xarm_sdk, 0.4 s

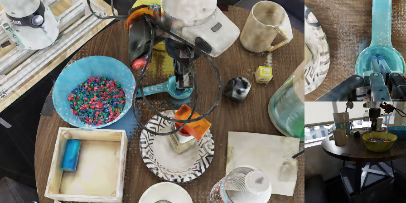R 586 48 38, 9 -9 -99, -68 72 -12, 7. Camera 742 -225 567, -29 34 -89, 76 65 0
arm.set_servo_cartesian([585.7, 48.3, 37.7, -172.9, 0.2, -136.5])
arm.set_gripper_position(67)

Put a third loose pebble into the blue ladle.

arm.set_servo_cartesian([584.8, 49.7, 37.4, -173.0, 0.1, -136.4])
arm.set_gripper_position(196)
